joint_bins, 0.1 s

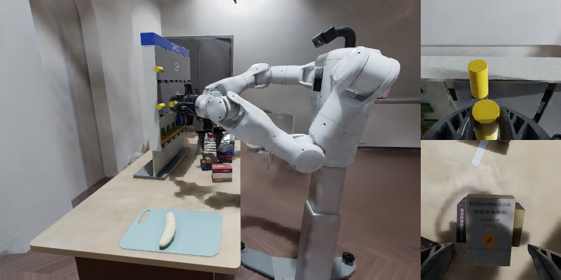R joints 1 -65 -21 -72 9 18 72, 504 -132 122, 4 -8 -100, 88 47 0, 66. L joints 67 -97 -99 -101 -103 35 40, 609 92 356, 86 -50 -1, 0 0 100, 20. Camera 317 903 447, 17 -95 -27, -98 -17 0

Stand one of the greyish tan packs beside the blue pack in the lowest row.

128 128 128 129 128 128 128 193 128 128 128 128 128 128 128 46
